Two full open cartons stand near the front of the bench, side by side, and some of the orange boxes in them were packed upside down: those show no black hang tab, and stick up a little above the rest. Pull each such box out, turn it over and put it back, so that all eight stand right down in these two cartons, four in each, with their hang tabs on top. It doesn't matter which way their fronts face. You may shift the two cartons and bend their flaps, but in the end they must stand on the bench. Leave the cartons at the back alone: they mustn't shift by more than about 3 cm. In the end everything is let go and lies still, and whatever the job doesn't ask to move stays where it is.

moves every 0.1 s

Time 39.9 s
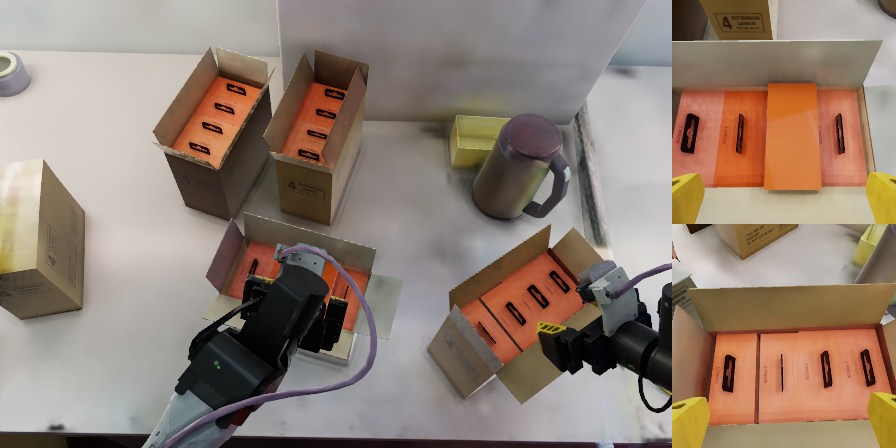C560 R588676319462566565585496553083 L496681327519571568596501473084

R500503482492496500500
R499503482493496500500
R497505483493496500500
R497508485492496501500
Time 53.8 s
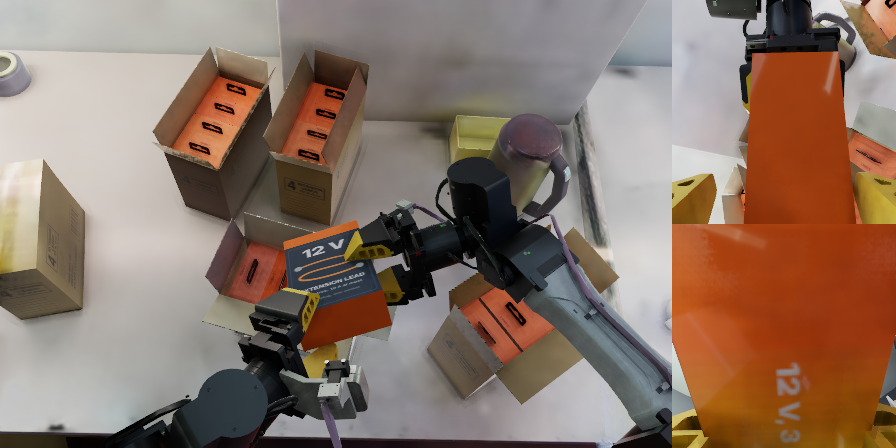C560 R511658324406519473530580449046 L504646305556530577528581449071

R501493498502499503500 L508490476501502502500
R502489496503498504500 L506491475
R502489496506498505500 L500493483497497502500
R502490495509497505500 L497501491494494505500
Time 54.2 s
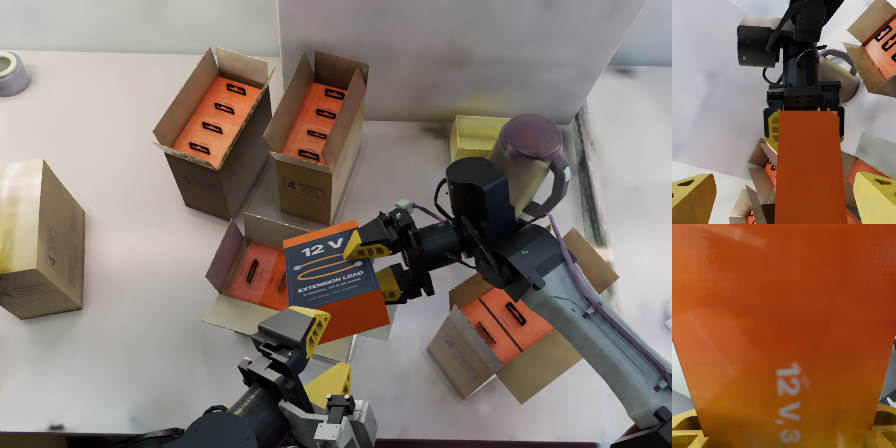C560 R511659324405519473530581450046 L507635295563521575531581451071

R502491495522495508500 L499505498490496506489
R502492495534492511500 L499508504486498506489
R502492495552489516500 L497512511483499506486
R502492495566487520500 L500513509481502506492
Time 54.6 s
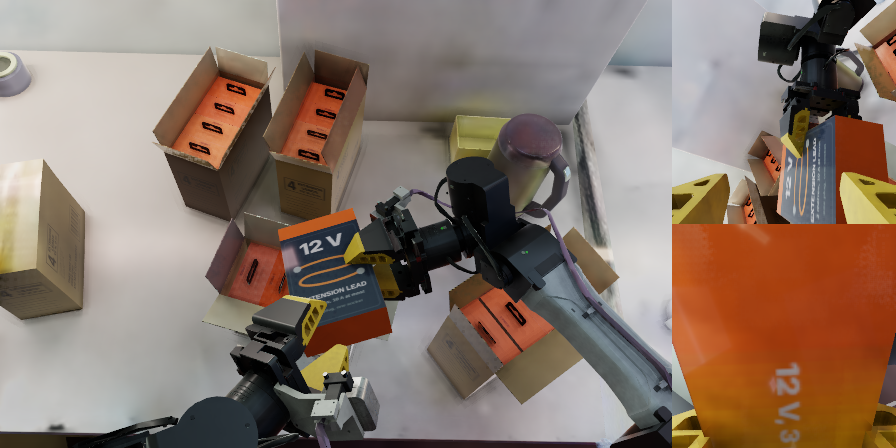C560 R511659324405519474524595480046 L505628298559524577537576448055

R502492495570486521500 L504516504480506506487
R502492495567487520500 L507519500481508506491
R502492495559488518500 L507522497482508506495
R502492495542491513500 L506525494485507507500
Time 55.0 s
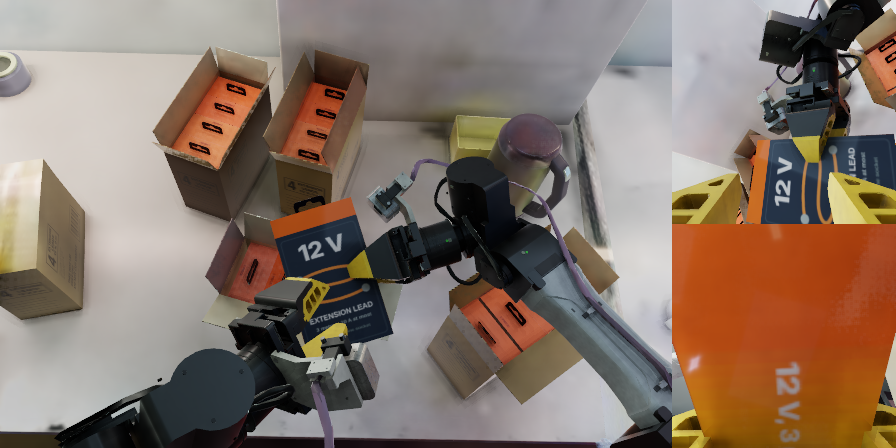C560 R511659325405519474508592538045 L506626301562530572537570439045

R502491495538492512500 L505523495485506506491
R502491495538492512500 L503522497485505506491
R502491495541491513500 L501518499485504505500
R502491495542491513500 L502517499485505505500
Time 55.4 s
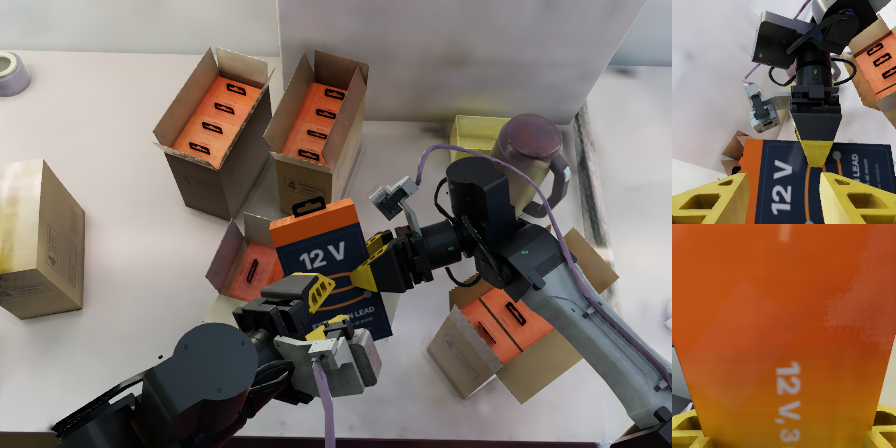C560 R511659325405519474496573568045 L507625303564534569536566434036

R502491495553489516500 L503521496486505506500
R502491495564487519500 L504524495487504507500
R502491495574486522500 L503527493489504507500
R502491495579485523500 L502525494490502506500
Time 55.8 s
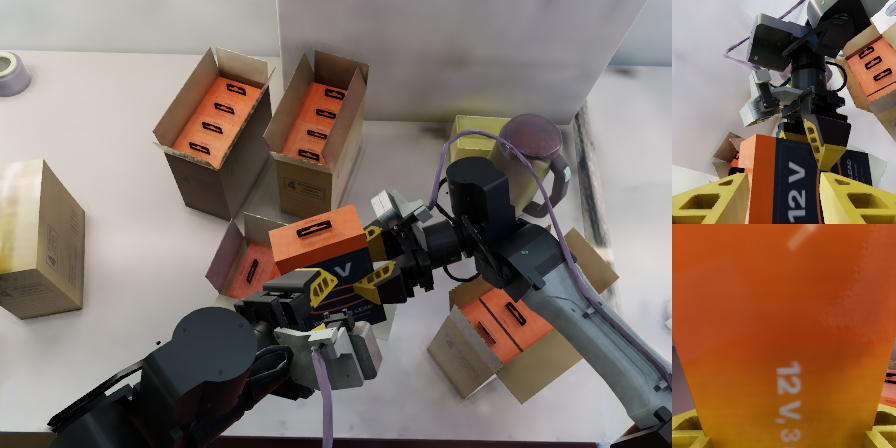C560 R511659325405518474478522595045 L507625303566536566535563431036

R502491494581484524500 L501523495491502506500
R502491494582484524500 L501524496491501506500
R502491494560488518500 L500522497492501506500
R503491494538492512500 L500518498494501505500
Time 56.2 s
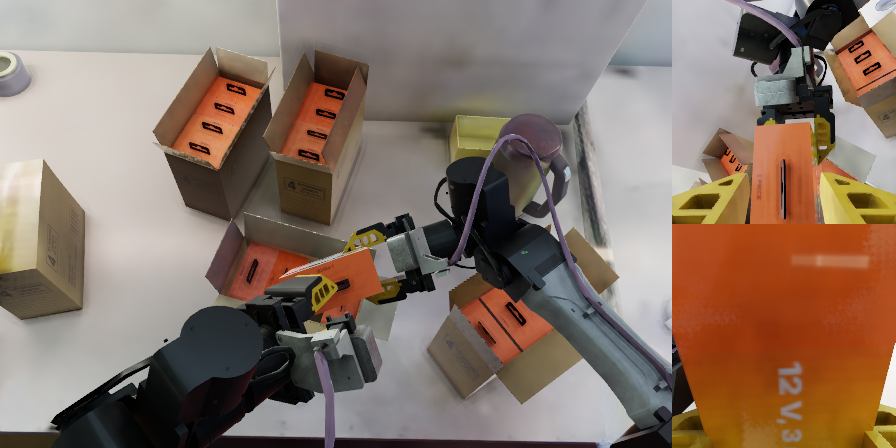C560 R510659325405518474469453582045 L507628302565542563532560427036

R503491494520495507500 L501512499496501504500
R503492494510497505500 L501506500498500502500
R503492494505498503500 L500502501
R503492494503498502500
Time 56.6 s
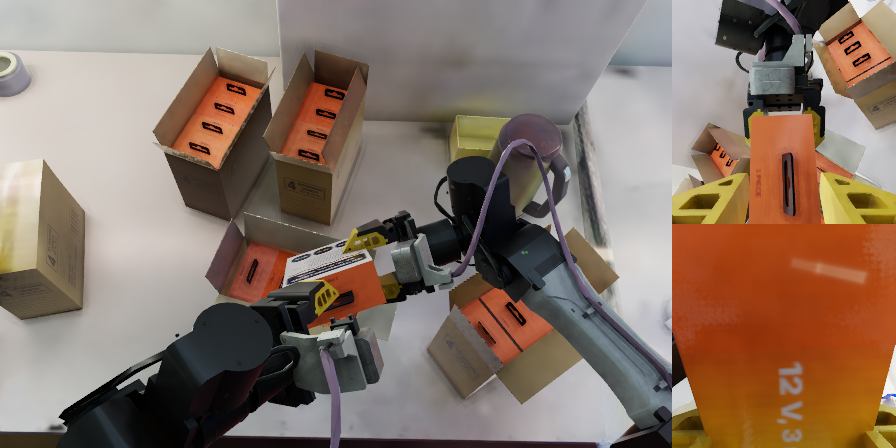C560 R510658325405517474469442575045 L507631302564546562530559425036

R503493493
R503493493
R503494494
R502496495
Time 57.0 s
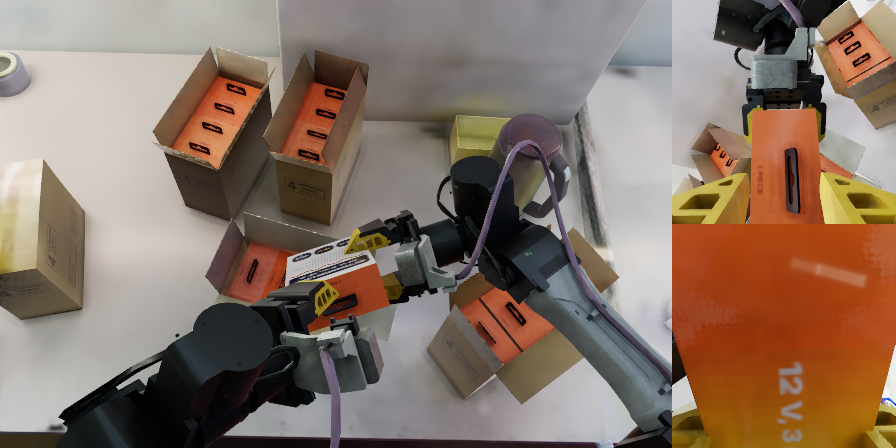C560 R511657324405517474469439573045 L507631302564546562530559425036

R501499497
R500502499
R500502500
R500502501
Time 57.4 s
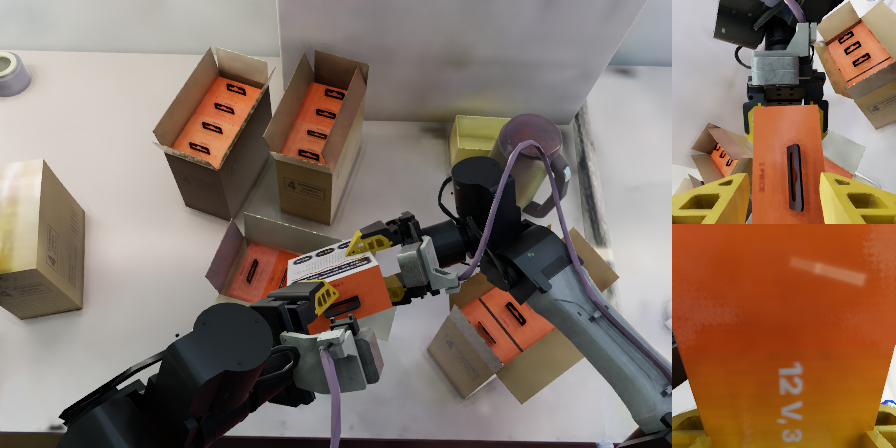C560 R511656323405517473468440574045 L507631302564546562530559425036

hold
hold
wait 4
L501503501506499501500
L502507502513497503500
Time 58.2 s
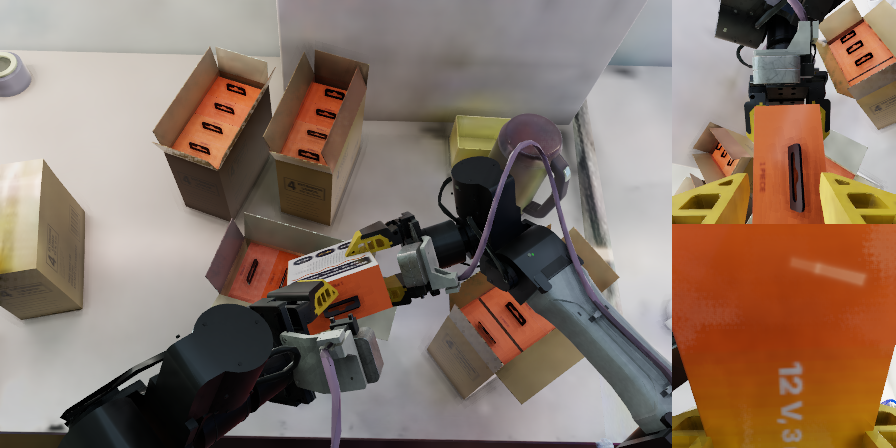C560 R511657323405517473468441574045 L508632302564545563530560426036

L503510503518495505494
L502505506522494504494
L501500513522492503494
L499498516522491502500
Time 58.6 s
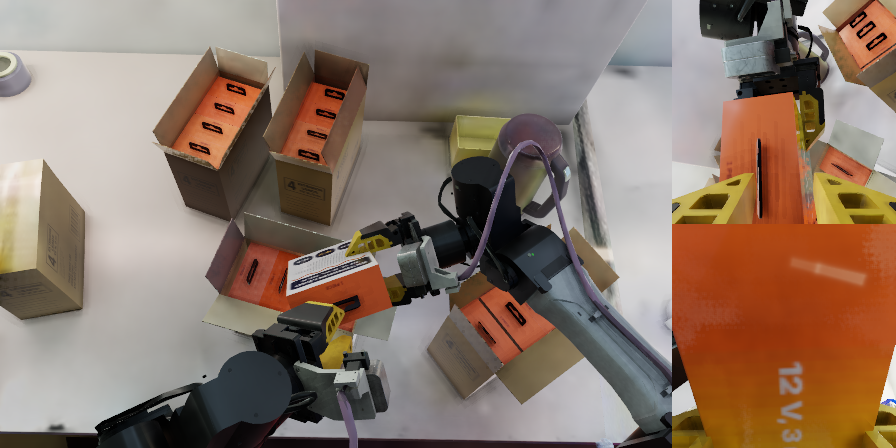C560 R511657323405517473468441574045 L509639301560538571527573437029

L499497519517492501491
L499498521512494500492
L500497516507497500500
L501498510504499500500
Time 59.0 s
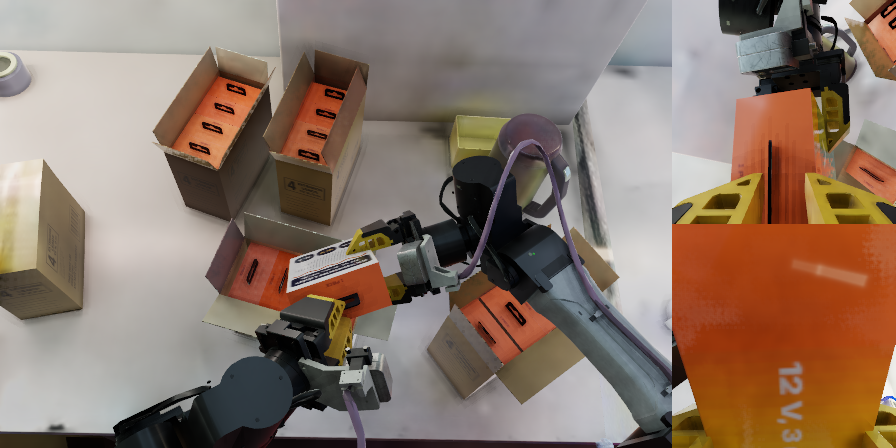C560 R512657324405517474469441575045 L509639305557530577530579447021

R498500498 L501498506503499501480
R498500498 L501501503502500502480
R498500499 L501502502501500502494
L501504502
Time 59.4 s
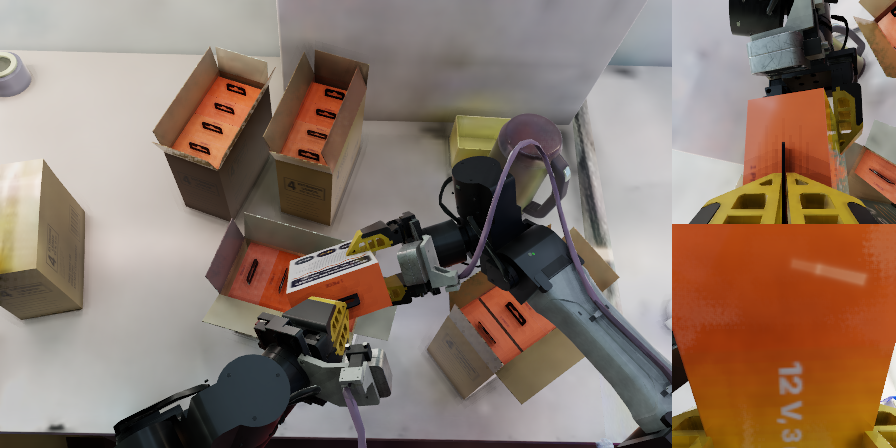C560 R512657324405517473468442575045 L508638306556528578531581449001

L501504502
L501503502
R499499500501499501539 L501503502
R499499500501499501539 L501502501
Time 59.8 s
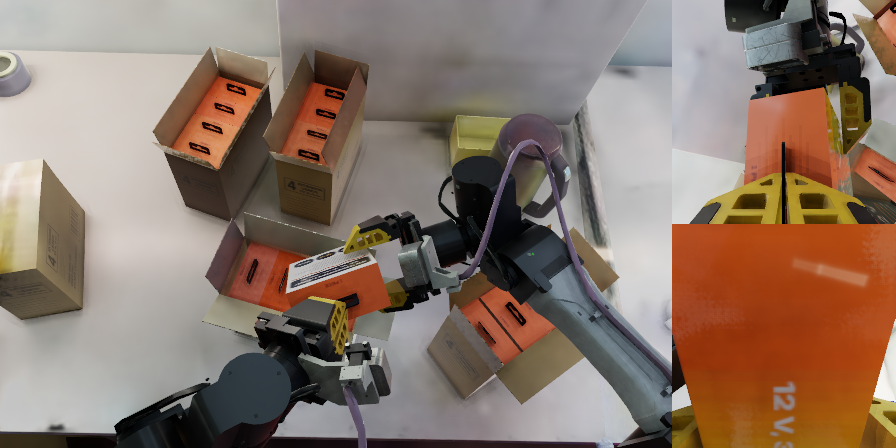C560 R511655323405515471468439573071 L509640307555531578528581448001

R514500506500505500524
R530506514497511497500 L499488498503500496500
R538505516496513496500 L498484497504500495500
R543503521494517495500 L498484497504500494500
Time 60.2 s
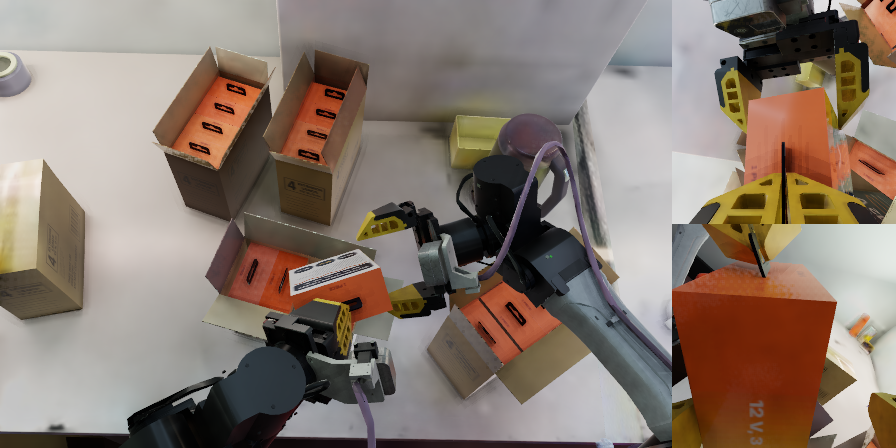C560 R517653324404514475473437573084 L509642307554534577526580447001

R541506523491519493500 L497485498503500495499
R538514527486522490500 L493487506497495492499
R533521529482524487500 L491488514491491488500
R531527529479525486500 L489490520486488485499
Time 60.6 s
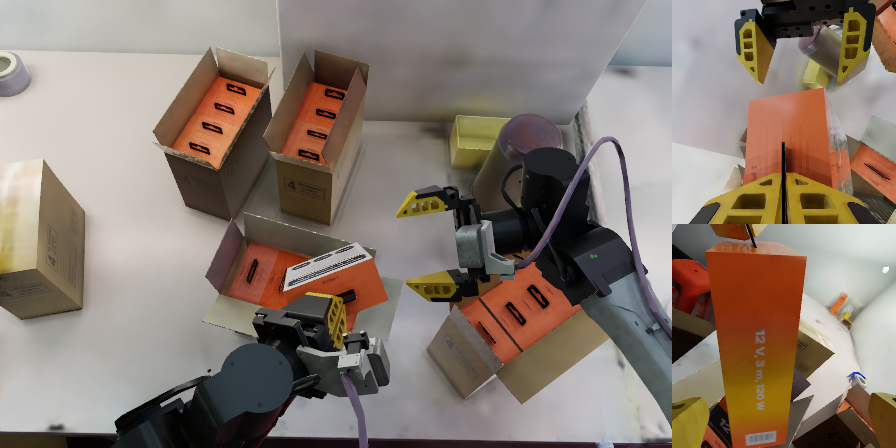C560 R528650330402515490483440578084 L507638309553531579535577446001

R532530528477526486500 L489495522483487485499
R535530527476527486500 L489501520481487485499
R537529525476527486500 L490503518480488484499
R539530523476527487500 L488504517480487483499
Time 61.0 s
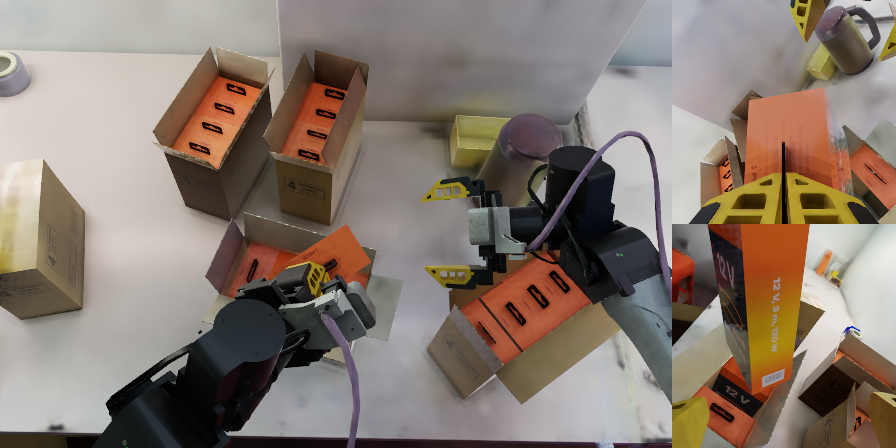C560 R536652337403523507495452588084 L502637317545536582554562443001

R540530521476527487500 L487504517481487482499
R531527515481521490500 L486504516481486482499
R521525509485515492500 L486504516481486482499
R514523505488511493500 L486504515482486481499
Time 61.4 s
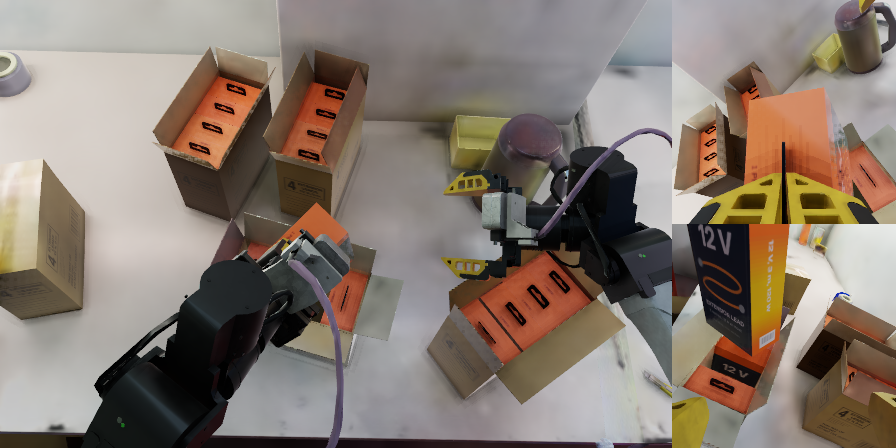C560 R542654340406528517505460592084 L496636323538542583572543445001

R511523505489509494500 L486505515482486481499
R511522504490508494500 L485506513482486480499
R510521504490507495500 L485506513482486480499
R509517503492506495500 L485507512483485480499
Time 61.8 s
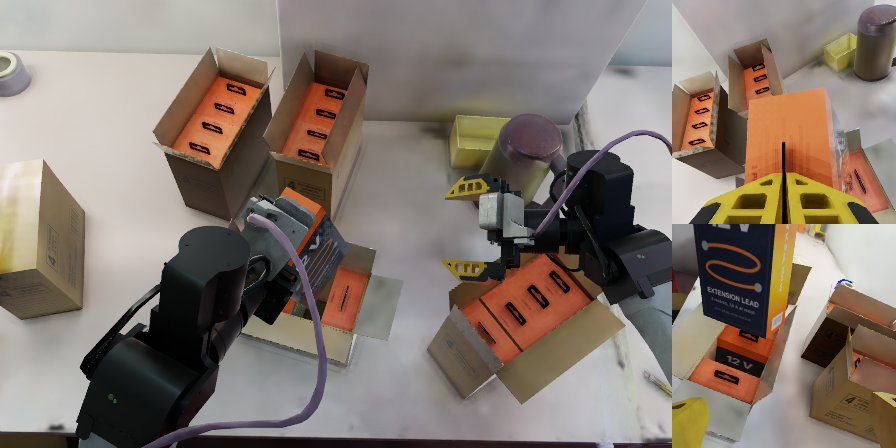C560 R543658341407533519507466594084 L489636328532547582586522454001

R507511502495505497500 L485508512483485480499
R504505501498503498500 L485509511483485480499
L485511511484486480499
L490520510486489483499
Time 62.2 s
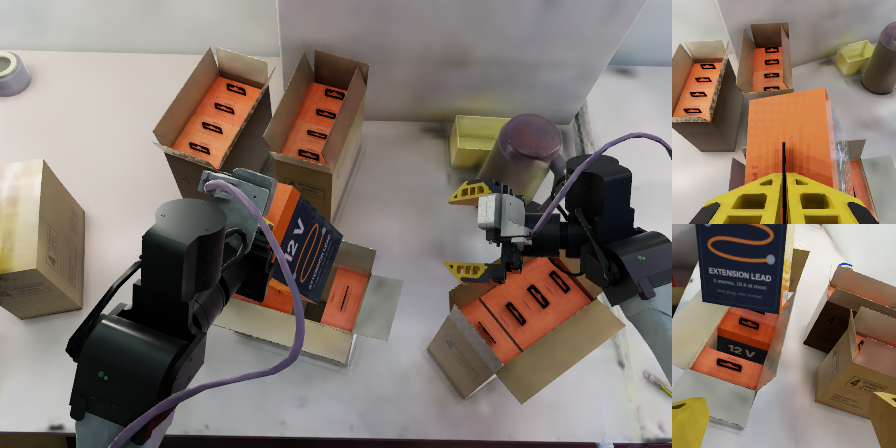C560 R545660341409536521510469595084 L482637332526552581595502468001

R499497500 L496527508489492486499
R499497500 L501526506491496490499
R499497500 L504521505495498492499
R499497500 L504511505499499493499
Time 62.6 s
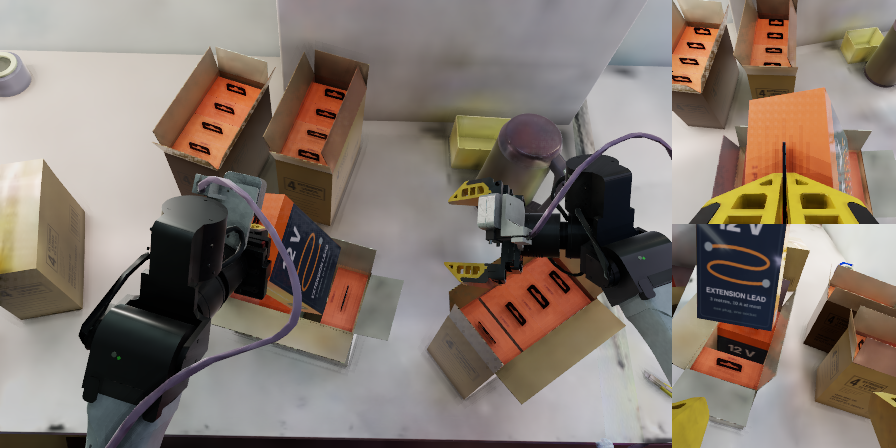C560 R545660341409536522510469595084 L481646334525559577596494473001

R499497500 L504508504501499494499
R499497500 L503506504502499494499
R499497500 L503505504502499495499
R499497500 L503504504502500495499
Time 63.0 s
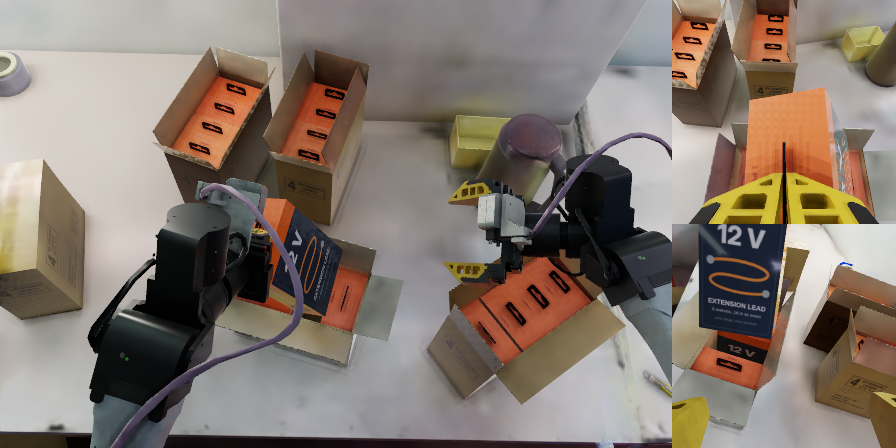C560 R545660341409536522510469595084 L482650335526558577596493474001

R499497500 L503504504501500495499
R499497500 L503505504501500495499
R499498500 L503503503501500496499
L503501502501500496499
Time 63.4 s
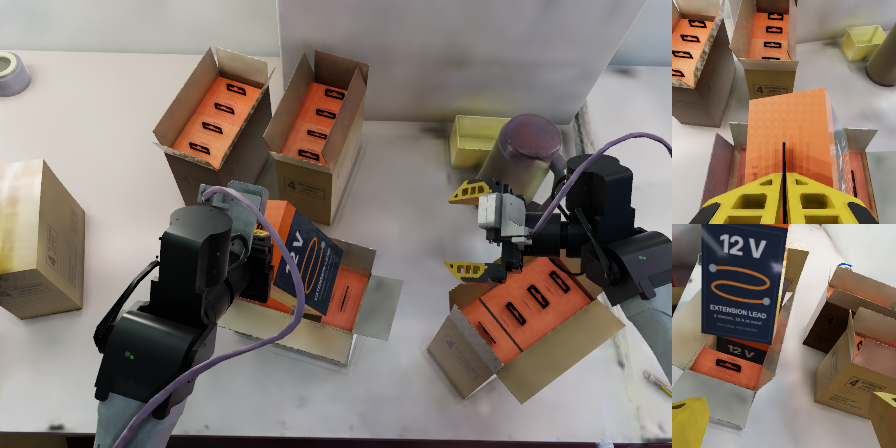C560 R545660341409536522510469594084 L482652335526558577596493474001

L503498502501500496499
L503497501501500496499
L502498501501500496499
L502499500500500496499
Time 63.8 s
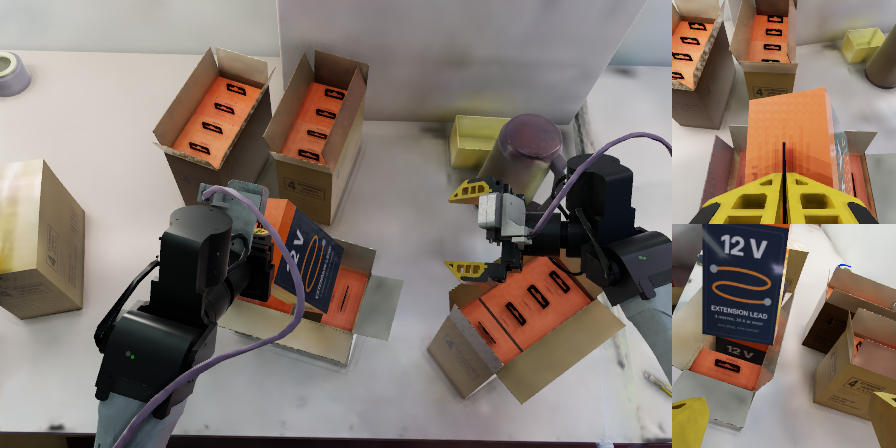C560 R545660341409536522510468594084 L482652336526557578596492473001

L502499500500500496499
hold
hold
hold
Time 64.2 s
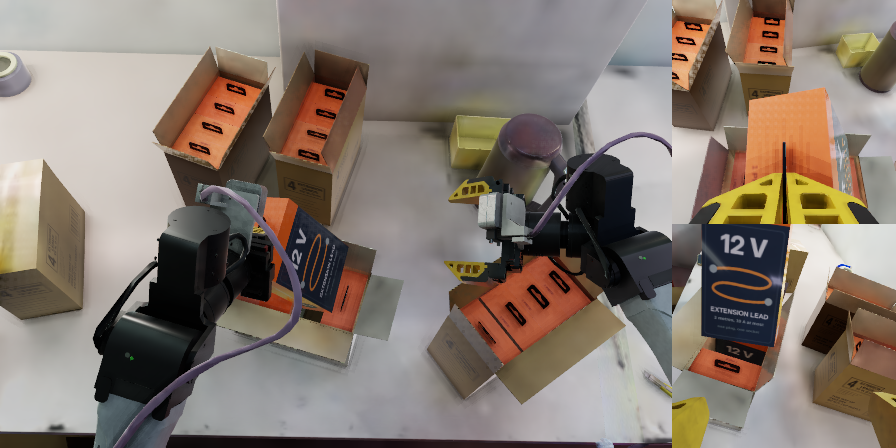C560 R545660342409536522510468594084 L482651336528556578596489473001

hold
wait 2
L499498499501499503499
L499496498501498505499
L498504498501498505500
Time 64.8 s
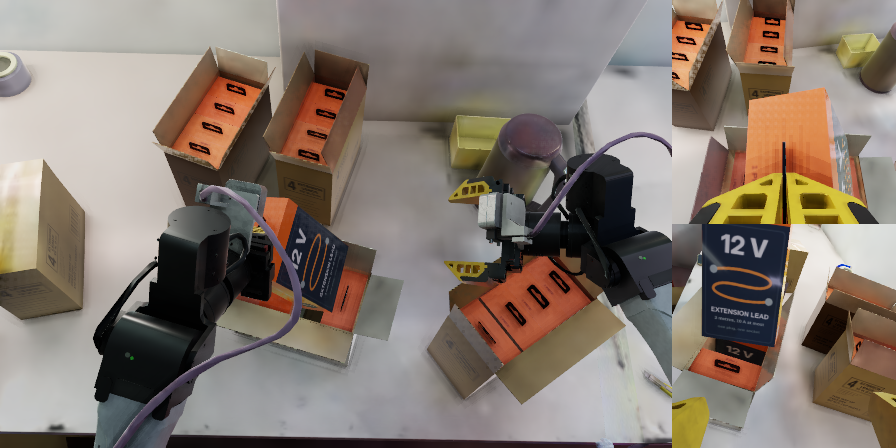C560 R545660342409536522510468594084 L482651336527556578596489474001

L498513498501498504499
L497518499501499503499
L499520500
L500511502
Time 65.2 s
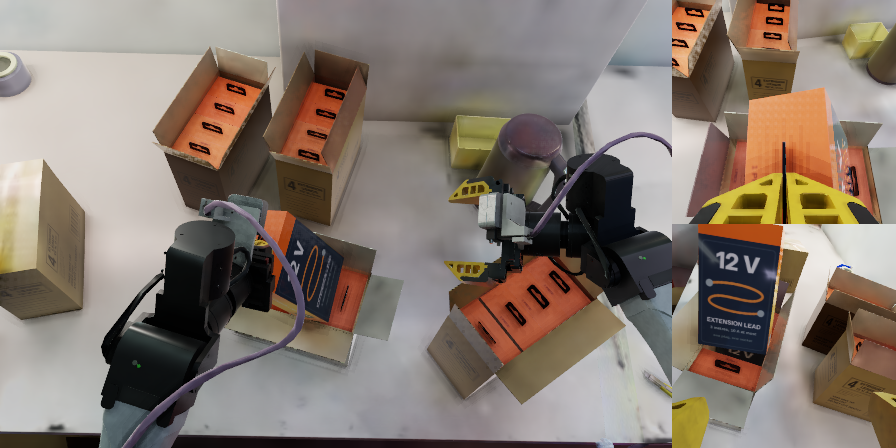C560 R545659341409536522510468594084 L482658334526558577596490475001

L500503504503500502500
L499497501503500502500
L498496498503500502500
L497498491
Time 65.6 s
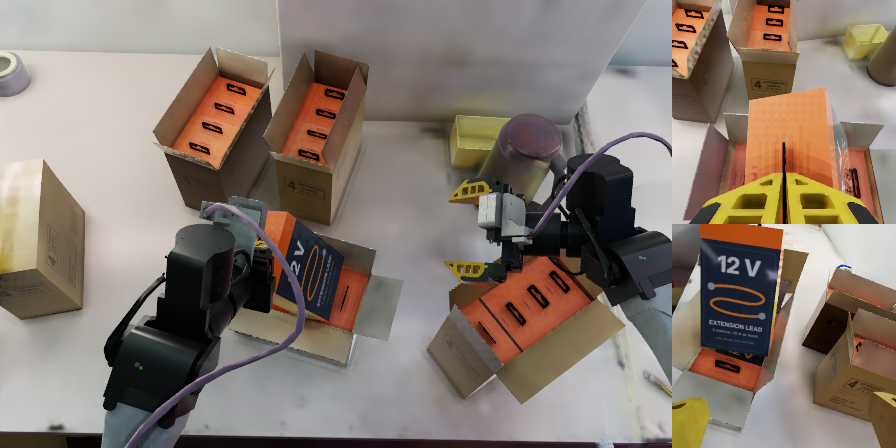C560 R545659341409536522510468594084 L482658334526556578596490475001

L495499486
L495500487
L495501489
L497507493498501503500
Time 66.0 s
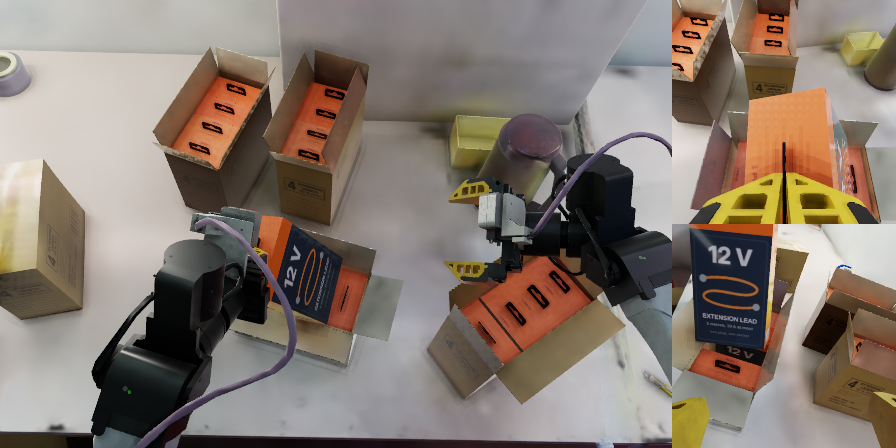C560 R545659341409536522510468594084 L481656331527553580596490475001

L498513496497502504500
L499517497496502504500
L500519497496502504500
L500519498495502504500
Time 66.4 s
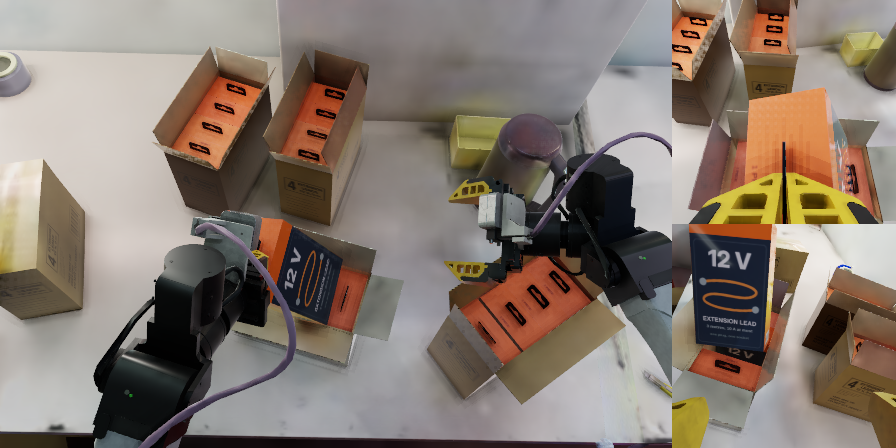C560 R545659341409536522510468594084 L481658331527553581596490474001

L500519498495502504500
L503517503492504505500
L505516507489505507500
L505515512486506508500
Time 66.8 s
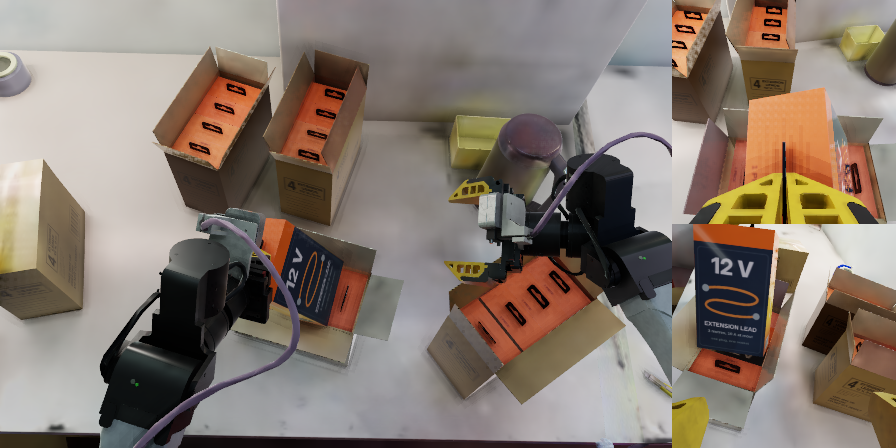C560 R545659341409536522510468594084 L482660333527556578596491473001

L504514514485506508500
L498512510487505507500
L494510506490505505500
L493510501493504504500
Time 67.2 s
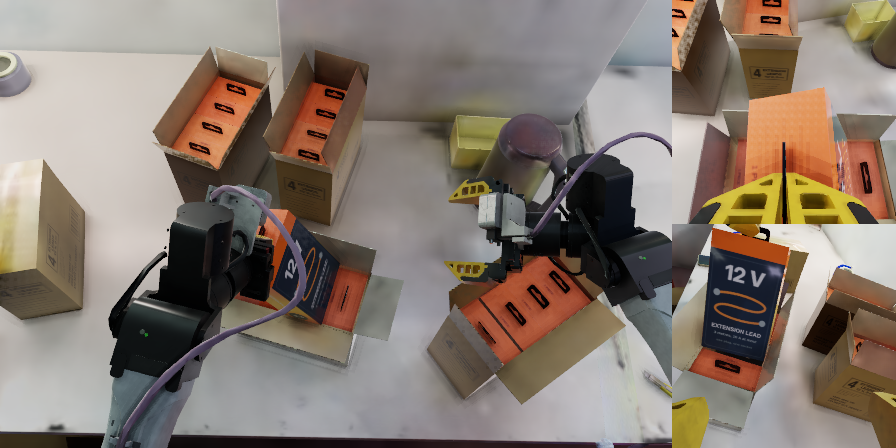C560 R545659341409536522510468594084 L481662339527564572596492472001

L495510499494504504500
L500512497495503504500
L501515497495503504500
L509519495496501509500
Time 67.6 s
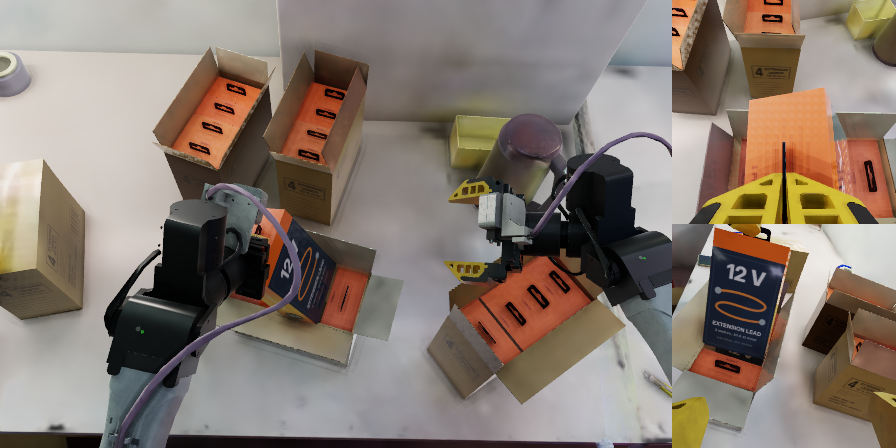C560 R545659341409536522510468594084 L480663339527564572595492471001

L517522494497500513500
L527524492499499520500
L528524491500496524500
L529528493500495526500
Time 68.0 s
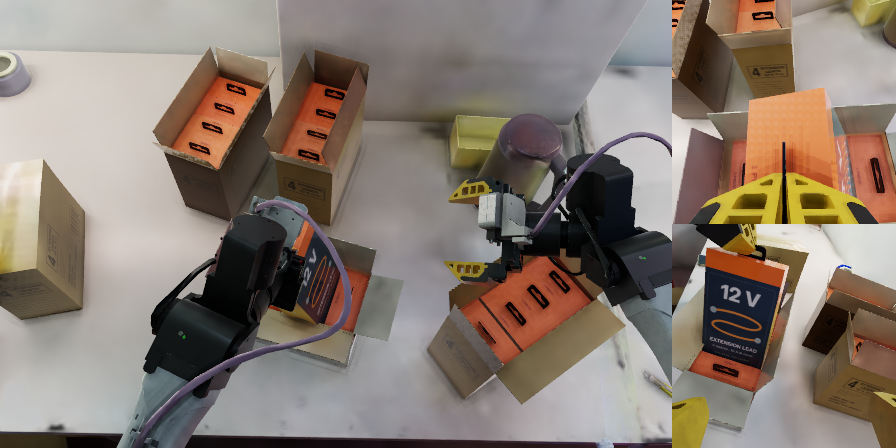C560 R545659341409536522510468594084 L490666337518565574595510469001

L530533496498495526500
L528542497498495524500
L525546496498496522500
L515550496499497515500
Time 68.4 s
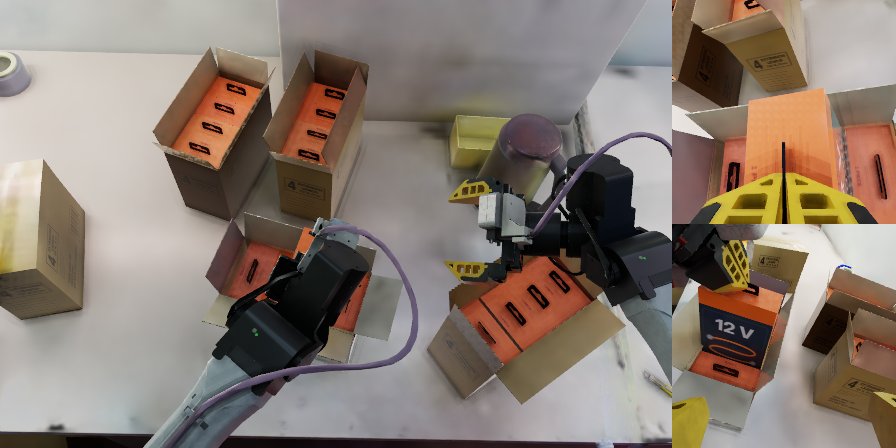C560 R545659341409536522510468594084 L499675336502565576591530472001

L506550497498498509500
L501553498498498506500
L501548496498499504500
L500543495499500503500
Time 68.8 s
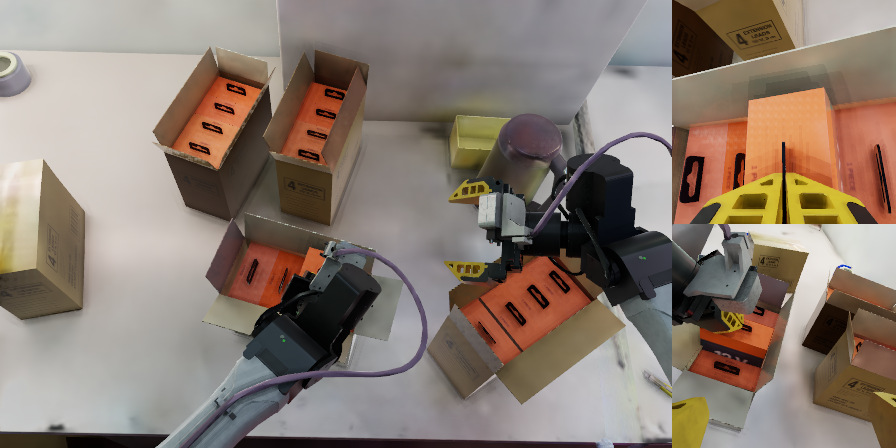C560 R545659341409536522510468594084 L501692337498567574590533472001

L500540495
L500534495
L500530495500500503500
L499518495499500503500
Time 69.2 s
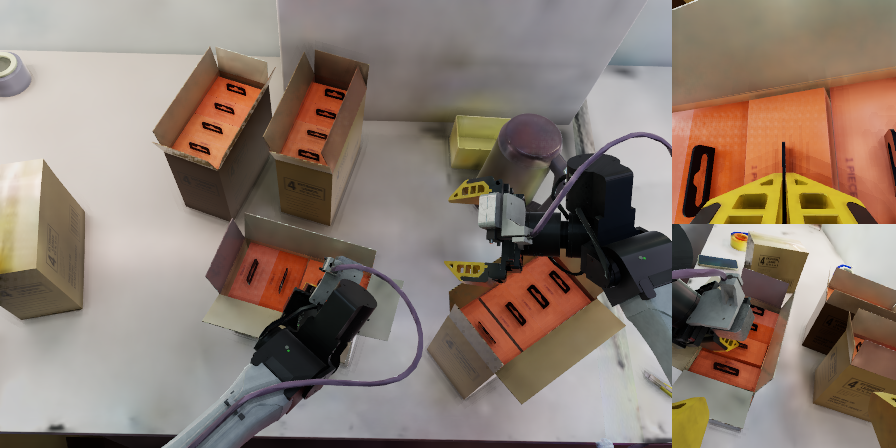C560 R545659341409536522510468594084 L501703337499566575591533473001

L499510495499500504500
L499506494498500504526
L499506494498500504526
L497491492497501504517
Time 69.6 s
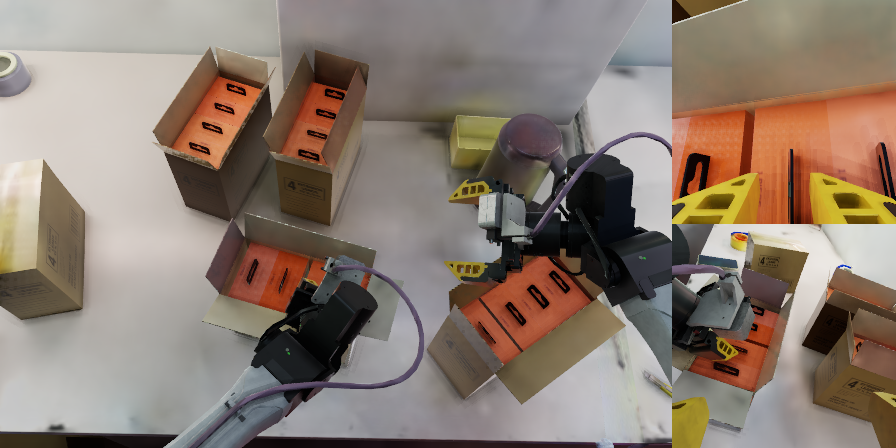C560 R545659341409535522510468594084 L502701337501564577592530474026

L493480489495501506500
L489470482493501501520
L485466474491501496520
L480473466487501493530
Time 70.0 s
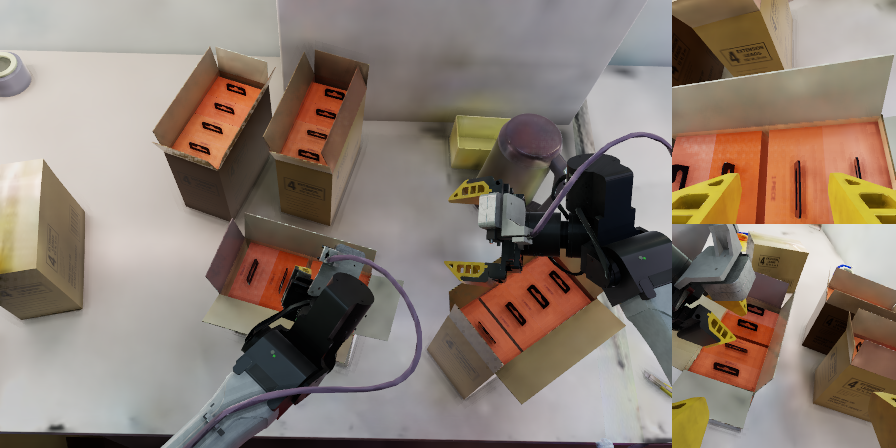C560 R545659341409536522510468594084 L503689336507561579593523473045

L479479462484501491520
L478484462482501490530
L479486461481501490520
L484500469483502496510
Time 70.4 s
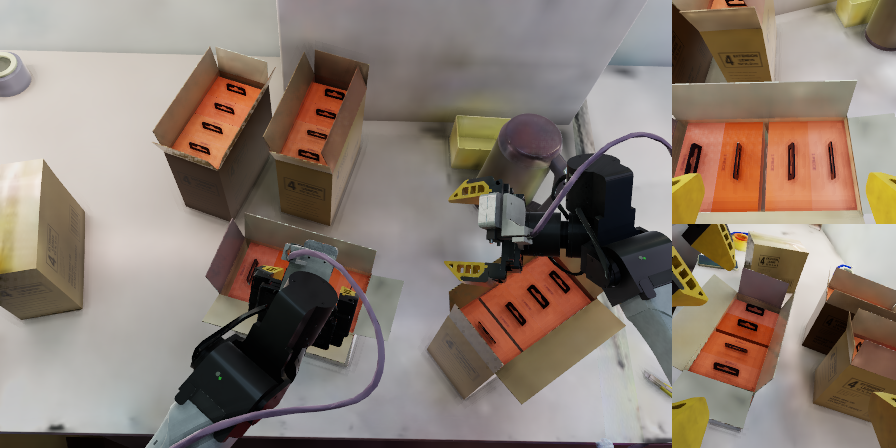C560 R545659341409535522510468594084 L499672327522561576596501471084

L489512477485502502500
L492524484486501507500
L493526489487500509500
L492523491489500509500
